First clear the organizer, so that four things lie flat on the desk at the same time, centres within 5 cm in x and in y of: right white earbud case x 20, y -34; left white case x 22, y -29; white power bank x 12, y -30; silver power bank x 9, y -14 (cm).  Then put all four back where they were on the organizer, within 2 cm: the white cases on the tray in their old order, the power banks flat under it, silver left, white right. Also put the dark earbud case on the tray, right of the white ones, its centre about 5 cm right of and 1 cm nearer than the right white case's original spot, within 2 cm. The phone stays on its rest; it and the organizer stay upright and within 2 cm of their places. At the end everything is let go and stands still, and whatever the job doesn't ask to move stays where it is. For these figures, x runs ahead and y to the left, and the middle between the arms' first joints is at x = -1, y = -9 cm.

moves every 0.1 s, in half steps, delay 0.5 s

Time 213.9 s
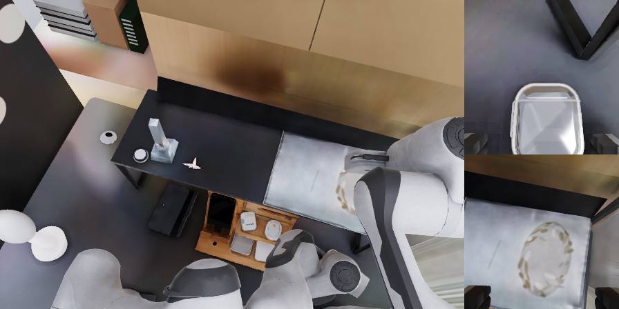C565 R588679322502597523600500491078e575633190 L581779287517596524580501440076e495655243

L508502502
L502496499
L499494498
L496494498
L494494499
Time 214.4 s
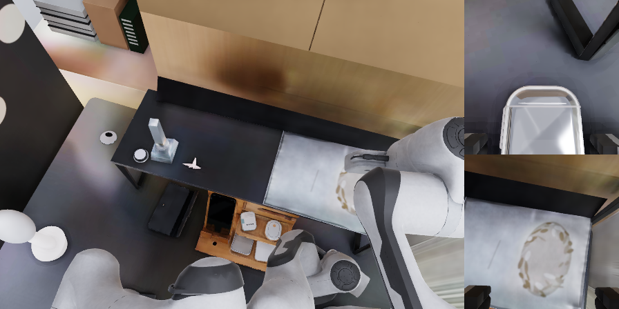C565 R588679322502597523600500491078e575633190 L583782288518596524580500440076e496657244

L494494499
L494494499
L494494499
L494494499
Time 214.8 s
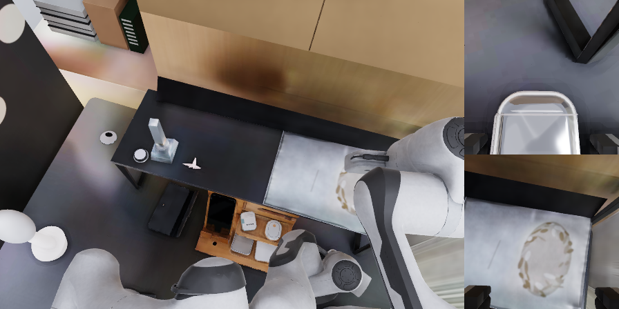C565 R588679322502597523600500491078e575633190 L584783288518595524580500440076e497659245

L494494499
L494494499500498500495
L494494499500498500495
L494496499500500500495
L494496499501500502493
L494498499501500502493
L494498499501500502493
L494498499501500502493
L494498499501500502493
L497500499501500502493
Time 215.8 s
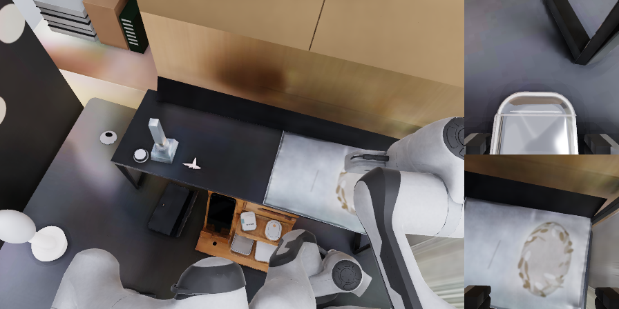C565 R588679322502597523600500491078e575633190 L585782288518595524580499440066e497659245

L499500498500500500495
L500500500500500500495
L500482500500500500506
L501464502
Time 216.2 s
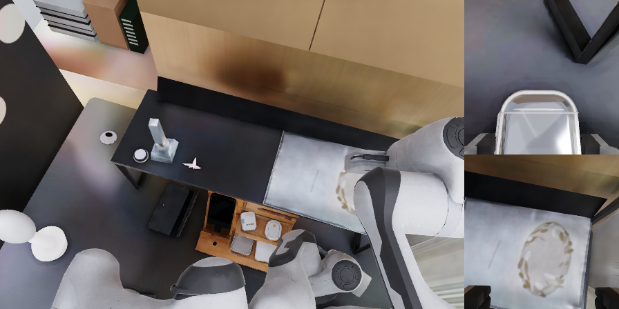C565 R588679322502597523600500491078e575633190 L584782288518595524580500440055e497658244

L497444502
L492428503497498499500
L465422513497490495500
L443422522495482492500
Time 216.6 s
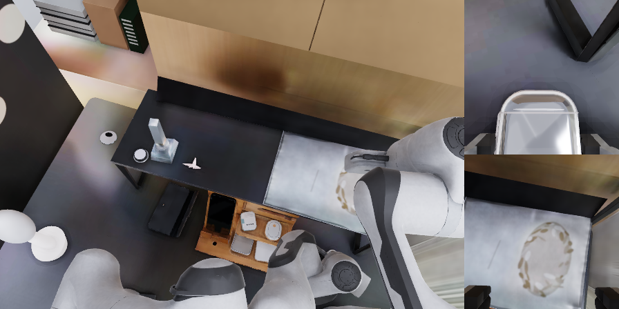C565 R588679322502597523600500491078e575633190 L584782288518595524580500440055e497658244

L420432527495474489500
L411440528494470487500
L413448524496470486500
L413456524497470483500
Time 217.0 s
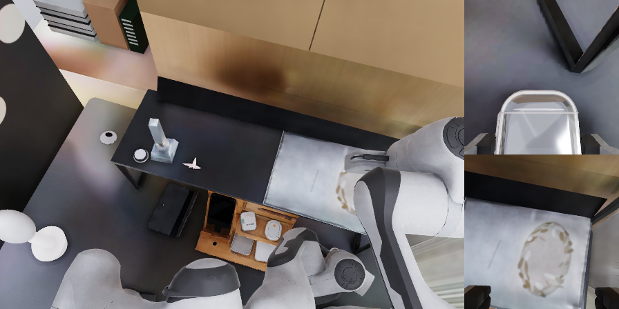C565 R588679322502597523600500491078e575633190 L584775289518595524581499441055e494654243

L416460525498470482500
L434470518498476485500
L443484522499480487500
L451494524500484488500
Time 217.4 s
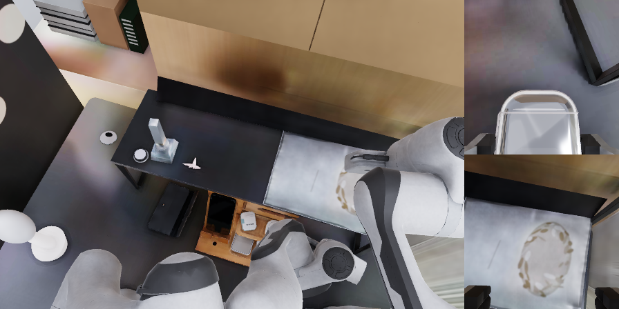C565 R588679322502597523600500491078e575633190 L574765294519595524588495453055e487644244

L467508526501490490500
L479518527502494492500
L486516523501498494500
L490512518
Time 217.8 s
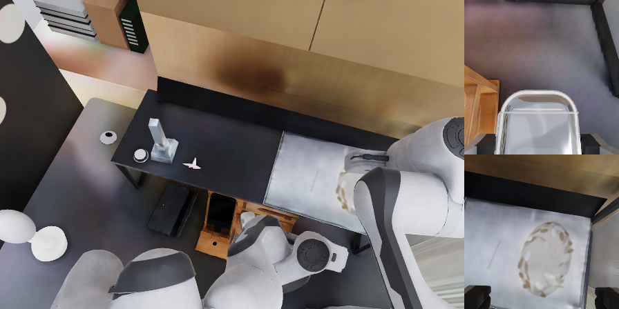C565 R588679322502597523600500491078e575633190 L561760298521594526594489467055e480637244

L490508514
L489506512501504494500
L486504511502506496500
L483502511502506496500
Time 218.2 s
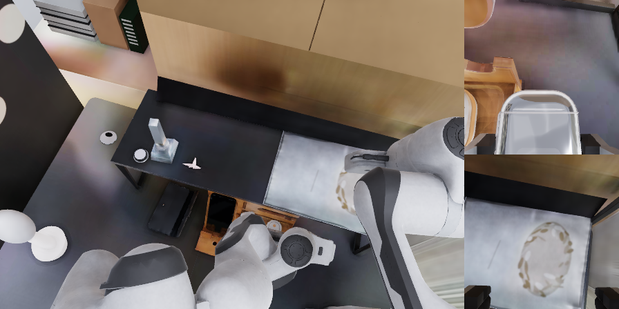C565 R588679322502597523600500491078e575633190 L554761301521594527595486473055e478635246

L485498510502506496500
L485498510500506496500
L488498507500506496500
L491498508500506496500
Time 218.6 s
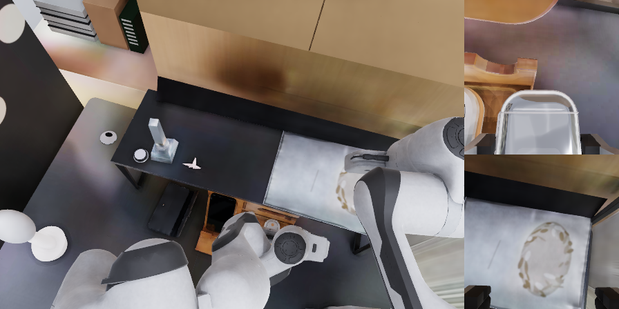C565 R588679322502597523600500491078e575633190 L551763303521594527596486475055e478635248

L491498508502506496500
L491498508502506496500
L497498507502506496500
L500496504501506497500
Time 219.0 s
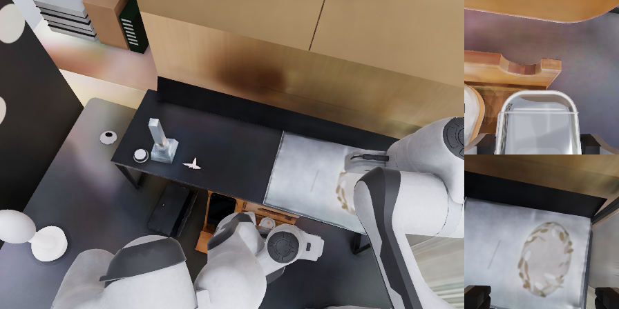C565 R588679322502597523600500491078e575633190 L547764304521594528596486475055e477635249

L505496504501506497500
L507496503501506497500
L507496503501506497500
L507496503501506497500
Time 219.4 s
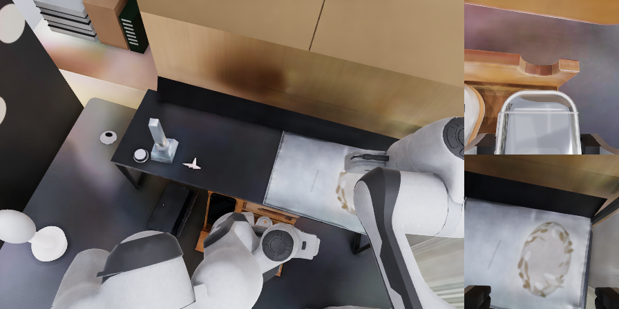C565 R588679322502597523600500491078e575633190 L545764305521594528596486475055e477634250

L507496503501506497500
L507496503
L506496501
L506498501
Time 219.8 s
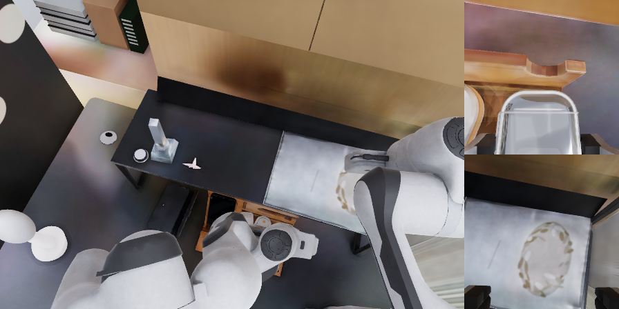C565 R588679322502597523600500491078e575633190 L544764305521594528596486475055e477634250

L504498500
hold
hold
hold
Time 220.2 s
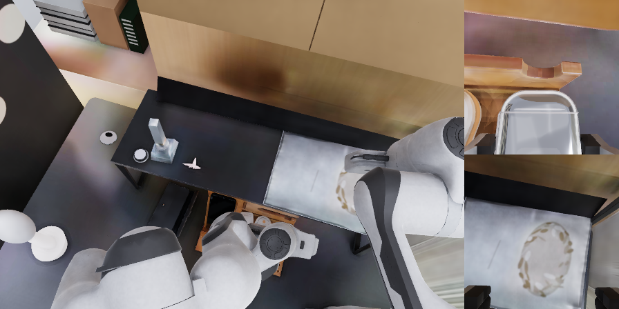C565 R588679322502597523600500491078e575633190 L545764305523594527595485472055e476634252

L503500501500500500514
L504500500500500500510
L506496501506500513507
L502494503507500526500
L502490503513500539500
L508488505516500544500
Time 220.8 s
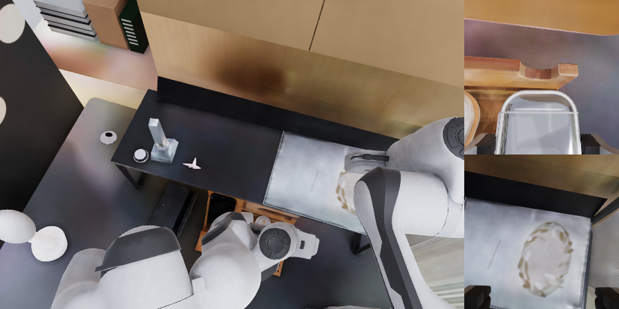C565 R588679322502597523600500491078e575633190 L545764305523593527595485472056e476633252

L512492511522498545500
L511496521526498548500
L511502529525498536500
L510506531522498524500
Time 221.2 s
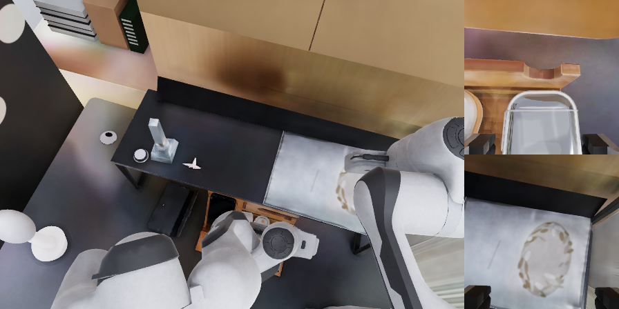C565 R588679322502597523600500491078e575633190 L544762305517595527595491472064e475633248

L508508531520498513500
L503508527516498511500
L502504525515496509500
L504502521514496508500
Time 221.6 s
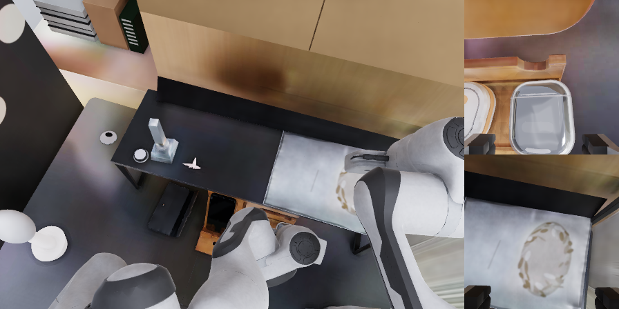C565 R588679322502597523600500491078e575633190 L543760302501596528595508470064e475634239

L505502518513496506500
L505504511509498504500
L503506505
L498504501
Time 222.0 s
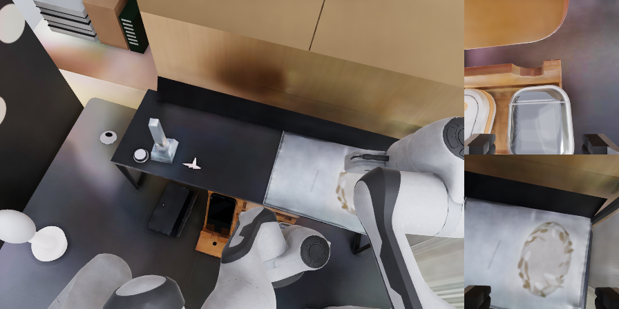C565 R588679322502597523600500491078e575633190 L544760304494595532594516470064e478637235

hold
L497498499
L497496499
L498496497
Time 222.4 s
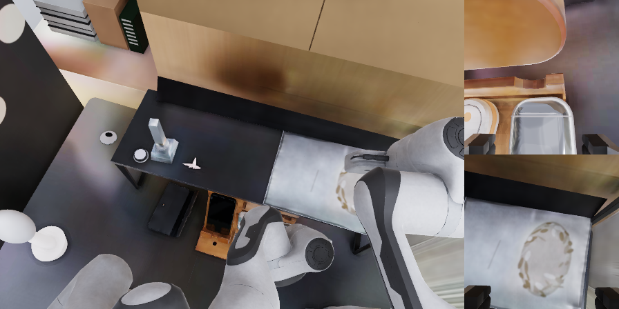C565 R588679322502597523600500491078e575633190 L545760306491592537594520472064e479639233

L498498497
L500498496
L500498496
L500498496
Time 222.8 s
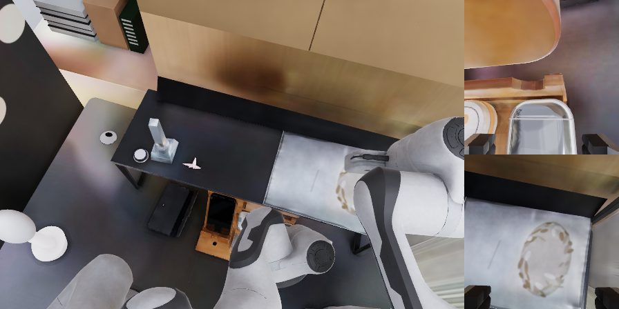C565 R588679322502597523600500491078e575633190 L545761307490592539594521473064e480640232

L500498496
L493498497
L487500499
L481500500
L478500502
L472500504
L472500504
L469500503
L471500502
L475500502
L481498500
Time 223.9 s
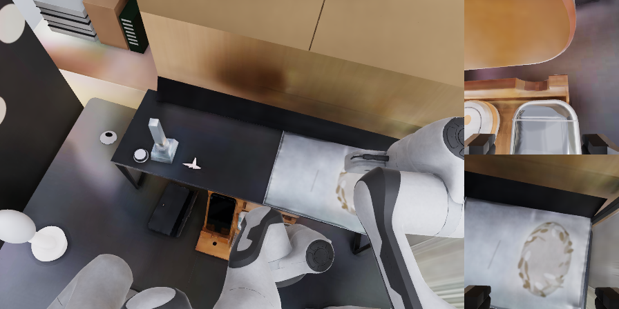C565 R588679322502597523600500491078e575633190 L544761307490592538594522473064e480640232

L487498499
L489498498
L490498499
L490498499
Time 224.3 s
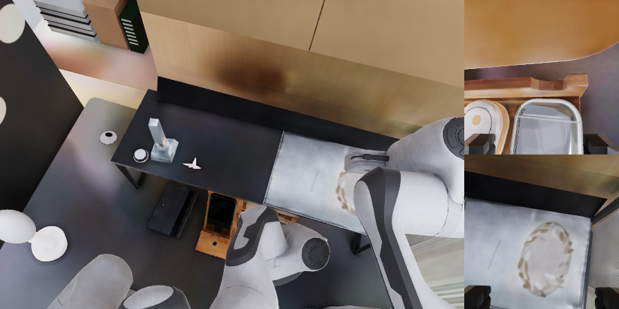C565 R588679322502597523600500491078e575633190 L541761308489592538594522474064e480639232

L492498498
L492496498
L496496498
hold
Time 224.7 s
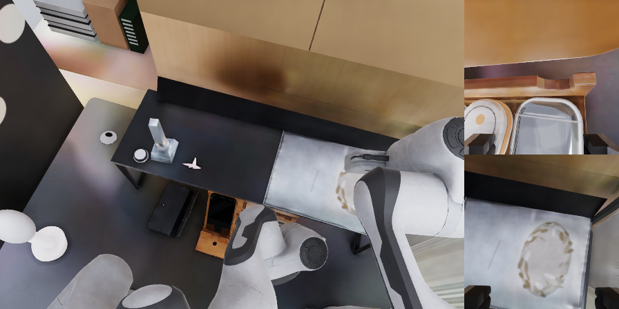C565 R588679322502597523600500491078e575633190 L540762308489592538594522474064e479639233

hold
hold
hold
hold
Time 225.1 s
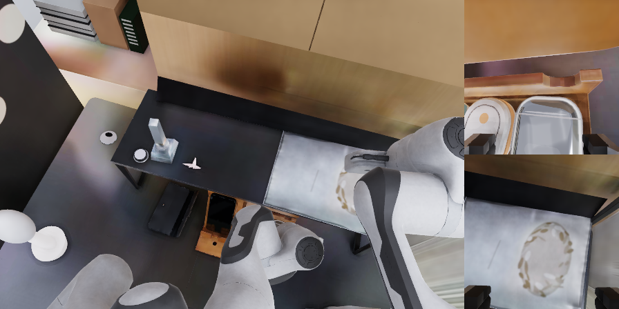C565 R588679322502597523600500491078e575633190 L539762308490592538594521473064e479638233

L504488495500500496500
L506474491497500488500
L501462478495500482514
L492456465493500478514
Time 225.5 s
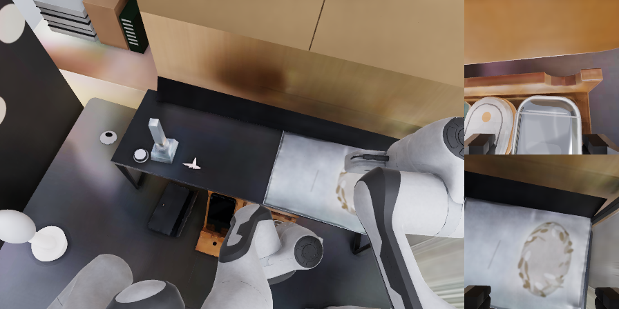C565 R588679322502597523600500491078e575633190 L539761308491593537594520472064e478637234

L475464449493498478509
L463476441494498480500
L460486440497496483500
L469494455498496489500
L476496466499496491500
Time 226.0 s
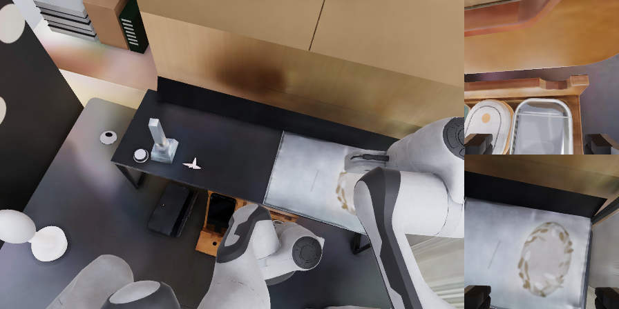C565 R588679322502597523600500491078e575633190 L540759307495592538594517472068e476636233

L484494475499496491500
L486492478499494491500
L487492480499494491500
L490492480499496491500
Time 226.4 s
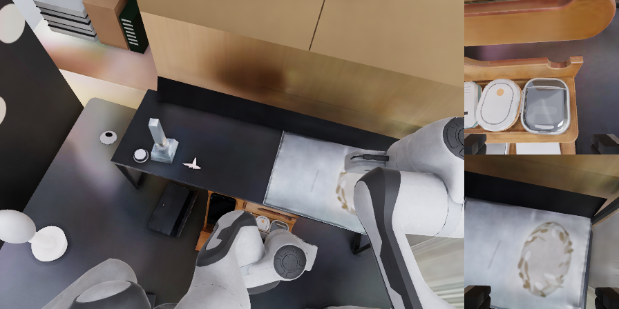C565 R588679322502597523600500491078e575633190 L536754300505593536595507470077e467630232

L491494482500496493500
L492494484498496494500
L494494483498496494500
L497494488498496494500
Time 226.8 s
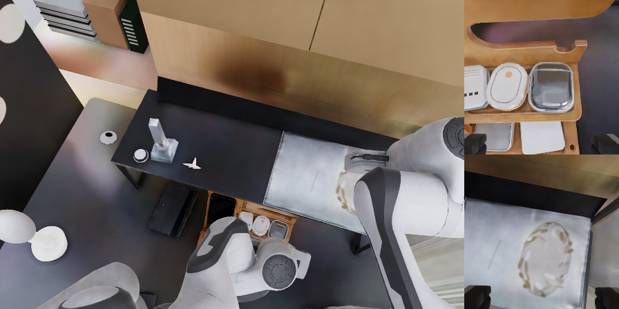C565 R588679322502597523600500491078e575633190 L533753296507593536595504470077e463628230

L502494492498494494500
L505494497498494494500
L506494498498494494500
L507494500498496494500
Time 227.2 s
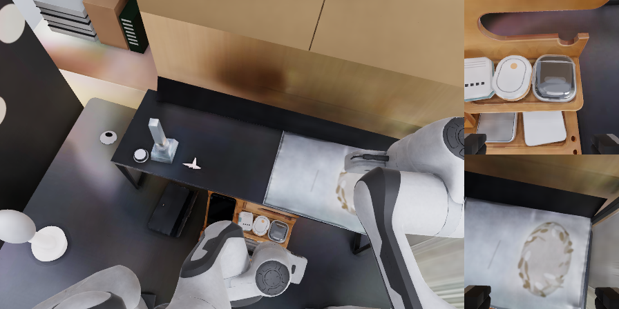C565 R588679322502597523600500491078e575633190 L530753293509593537595503470077e461627229

L507494500498496497500
L504496500
L504496500
L503498498
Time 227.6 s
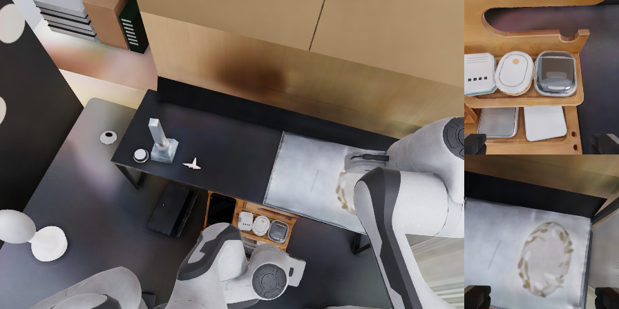C565 R588679322502597523600500491078e575633190 L530753292510592537595502470077e460627228

hold
hold
hold
hold
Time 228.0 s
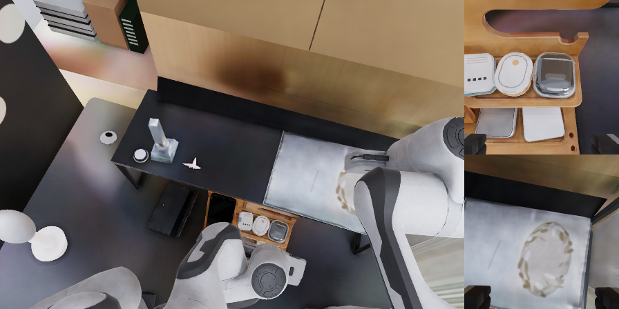C565 R588679322502597523600500491078e575633190 L530753292511592537596500471077e459627229

hold
hold
hold
hold
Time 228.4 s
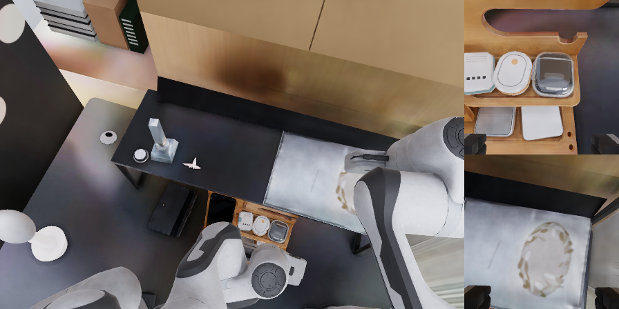C565 R588679322502597523600500491078e575633190 L530752291511593536596500471077e459626229

hold
hold
hold
hold
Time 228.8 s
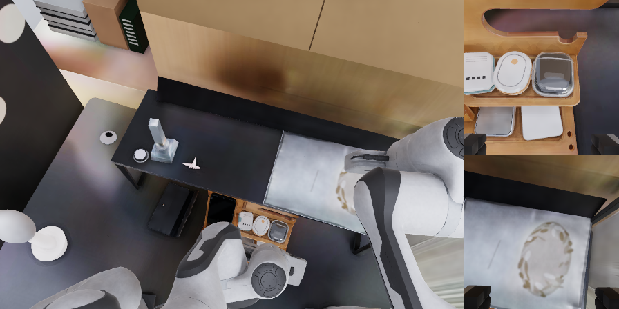C565 R588679322502597523600500491078e575633190 L530752291511593536596500471077e459626229

hold
hold
hold
hold
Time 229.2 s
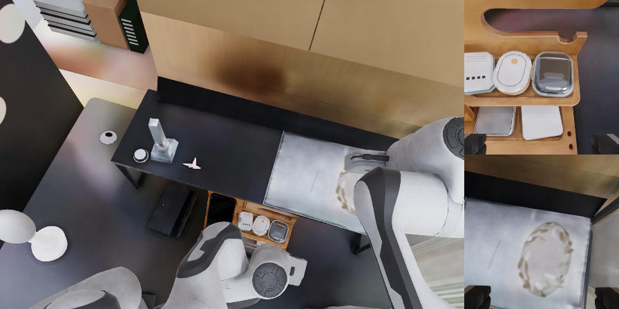C565 R588679322502597523600500491078e575633190 L530752291511593536596500471077e459626229

done
